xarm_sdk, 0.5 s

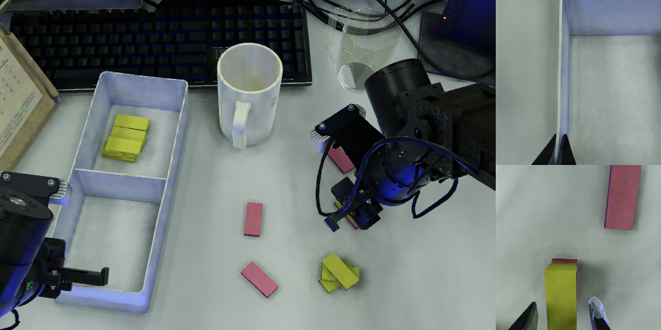R 343 -178 41, 18 15 -97, 61 -79 -1, 33. L 260 189 60, 56 -8 -83, -14 -99 0, 2. Camera -5 -5 711, 51 -4 -86, -1 -100 4
right.set_servo_cartesian([342.9, -178.3, 41.0, -179.5, -13.5, 37.3])
right.set_gripper_position(321)
left.set_servo_cartesian([260.3, 188.6, 59.7, 179.8, -34.3, -7.7])
left.set_gripper_position(20)

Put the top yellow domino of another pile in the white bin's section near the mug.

right.set_servo_cartesian([343.2, -177.0, 37.6, -179.7, -13.9, 37.8])
right.set_gripper_position(97)
left.set_servo_cartesian([260.2, 188.7, 59.7, 179.9, -34.3, -7.9])
left.set_gripper_position(3)
